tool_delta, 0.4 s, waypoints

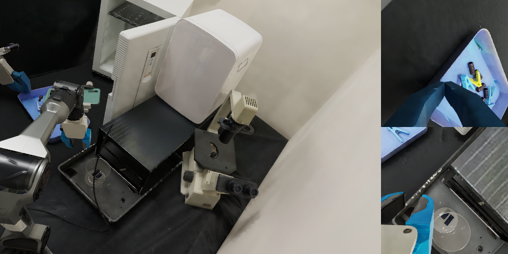R -127 788 595, 4 96 28, 99 -8 14, 27. L -404 852 858, 57 81 14, 81 -59 5, 0. Camera 900, 25 67 70, 94 -35 0

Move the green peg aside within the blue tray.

R581449532503508441501 L500496501502500501500
